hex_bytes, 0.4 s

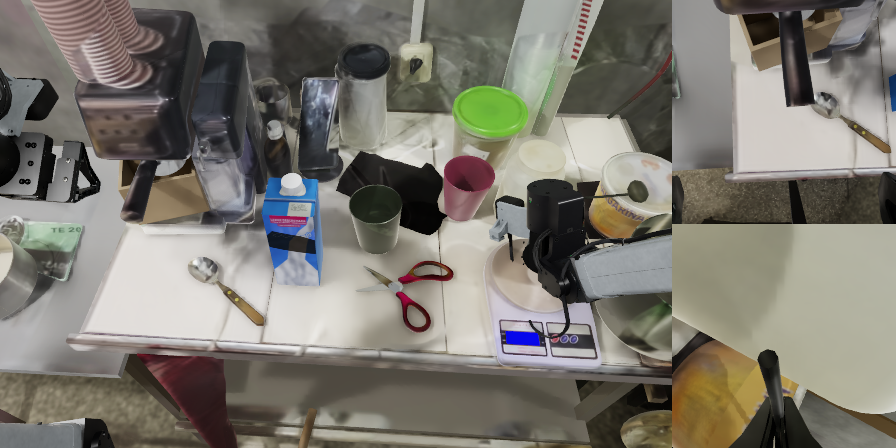R 366 620 519, 51 31 80, -18 -87 45, 5. L -357 405 387, 4 87 49, 100 0 -10, 98. Camera 721, -3 79 61, 100 4 0

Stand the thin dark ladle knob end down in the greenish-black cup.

7CF85A7B27F780180FFFF800800800800800800000
